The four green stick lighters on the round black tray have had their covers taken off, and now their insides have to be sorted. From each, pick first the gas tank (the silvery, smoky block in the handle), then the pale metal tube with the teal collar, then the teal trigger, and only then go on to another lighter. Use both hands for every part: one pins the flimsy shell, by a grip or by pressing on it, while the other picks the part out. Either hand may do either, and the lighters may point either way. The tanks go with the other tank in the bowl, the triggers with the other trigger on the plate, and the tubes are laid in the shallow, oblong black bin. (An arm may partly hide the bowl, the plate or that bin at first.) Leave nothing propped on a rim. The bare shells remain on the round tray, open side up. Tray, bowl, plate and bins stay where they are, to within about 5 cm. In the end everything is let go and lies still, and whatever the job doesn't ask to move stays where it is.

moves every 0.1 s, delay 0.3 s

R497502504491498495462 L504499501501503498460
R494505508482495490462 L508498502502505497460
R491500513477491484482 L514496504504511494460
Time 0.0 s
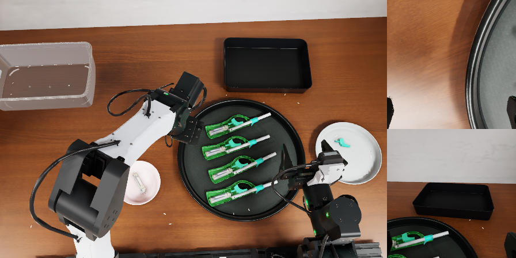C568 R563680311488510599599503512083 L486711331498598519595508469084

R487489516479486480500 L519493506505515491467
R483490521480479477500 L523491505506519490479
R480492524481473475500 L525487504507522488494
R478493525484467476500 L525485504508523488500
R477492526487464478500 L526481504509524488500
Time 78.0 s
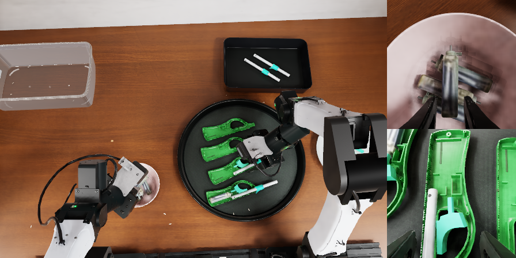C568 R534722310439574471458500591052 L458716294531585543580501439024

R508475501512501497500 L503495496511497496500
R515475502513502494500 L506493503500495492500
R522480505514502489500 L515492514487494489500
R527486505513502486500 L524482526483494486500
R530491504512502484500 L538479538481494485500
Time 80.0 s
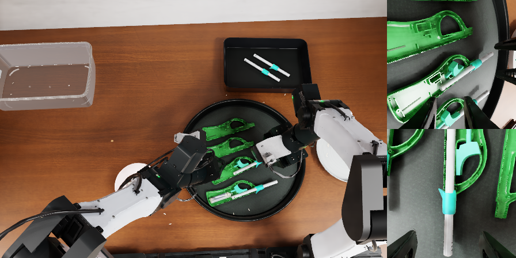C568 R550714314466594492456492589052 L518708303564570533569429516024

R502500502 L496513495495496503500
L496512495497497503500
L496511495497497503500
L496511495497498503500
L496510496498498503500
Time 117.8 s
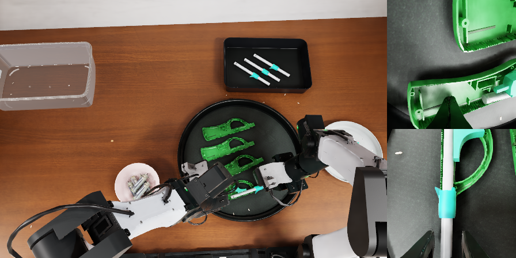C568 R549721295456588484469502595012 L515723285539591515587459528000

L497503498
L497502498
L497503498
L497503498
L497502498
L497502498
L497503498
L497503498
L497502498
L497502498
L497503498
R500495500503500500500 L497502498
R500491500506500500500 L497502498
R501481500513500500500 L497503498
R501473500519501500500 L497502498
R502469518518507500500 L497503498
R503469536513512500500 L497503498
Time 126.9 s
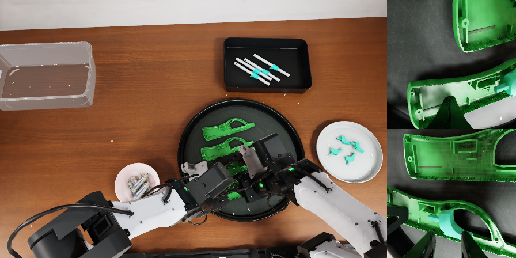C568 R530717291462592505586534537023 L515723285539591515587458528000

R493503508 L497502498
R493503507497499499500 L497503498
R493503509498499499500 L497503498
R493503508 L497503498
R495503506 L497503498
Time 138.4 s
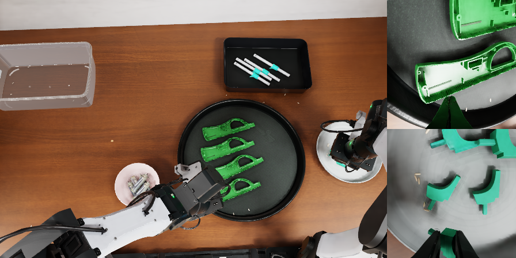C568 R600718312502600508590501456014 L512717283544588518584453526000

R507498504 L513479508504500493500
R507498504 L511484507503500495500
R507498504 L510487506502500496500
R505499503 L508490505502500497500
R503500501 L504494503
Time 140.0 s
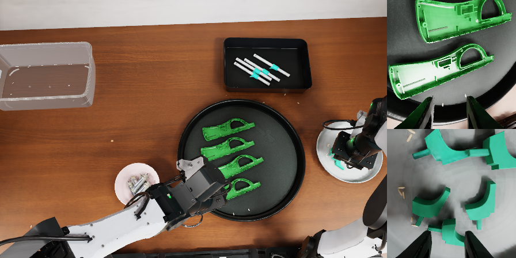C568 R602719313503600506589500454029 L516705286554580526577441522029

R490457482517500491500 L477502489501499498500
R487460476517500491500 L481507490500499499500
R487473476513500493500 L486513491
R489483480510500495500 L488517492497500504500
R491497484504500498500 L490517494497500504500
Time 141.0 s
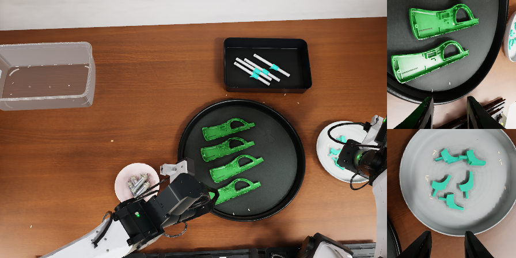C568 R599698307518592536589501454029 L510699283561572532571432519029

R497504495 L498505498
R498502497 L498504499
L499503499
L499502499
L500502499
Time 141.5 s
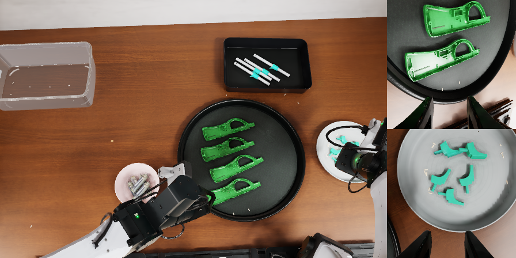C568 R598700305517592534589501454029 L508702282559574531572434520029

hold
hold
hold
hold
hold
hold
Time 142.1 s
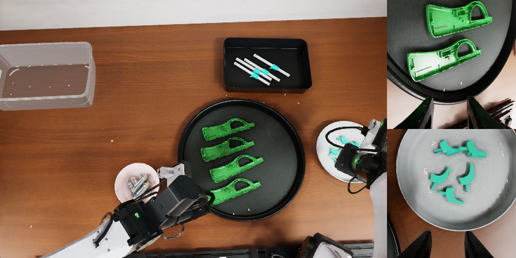C568 R598700305517592534589500454029 L508702282559575531572434521029

hold
hold
hold
hold
hold
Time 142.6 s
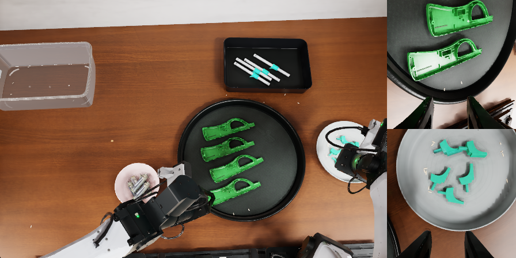C568 R598700305517592534589500454029 L508702282559575531572434521029

hold
hold
hold
hold
hold
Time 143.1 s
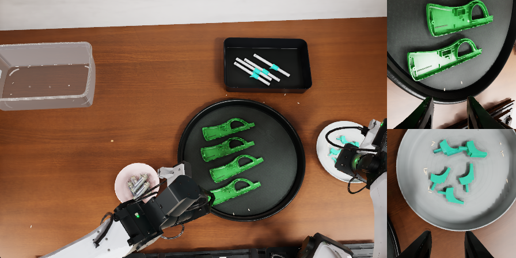C568 R598700305517592534589500454029 L508702282559575531572434521029

done
